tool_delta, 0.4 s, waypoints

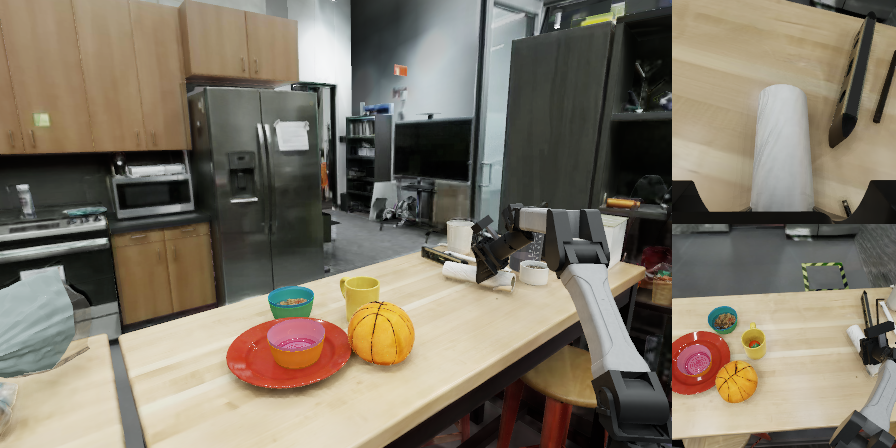R 434 433 1063, -52 68 52, 65 -8 76, 44. Camera 458, -1 23 97, 100 2 0

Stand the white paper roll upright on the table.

R526496451496486481456
